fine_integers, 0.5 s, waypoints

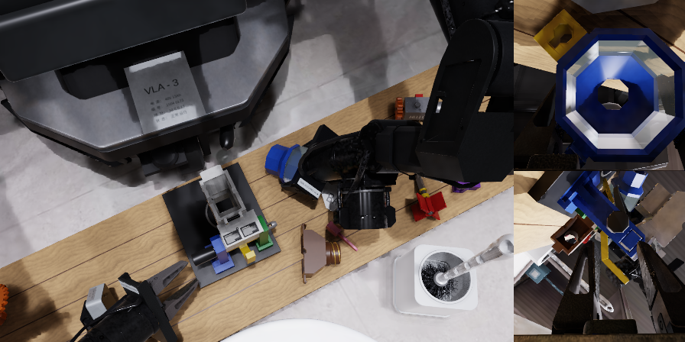R 298 -58 219, -44 82 -37, -72 -7 70, 28. L 184 159 171, -36 -34 -87, 69 -73 0, 64. Camera 427 4 912, -33 12 -94, 34 94 0
29761,-5763,21945,-14252,20532,16798,2844,18390,15939,17082,26636,10596,-7123,6392

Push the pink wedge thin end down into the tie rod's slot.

29753,-5758,21942,-14256,20534,16797,2925,18118,17955,20242,27893,14026,-6410,2251
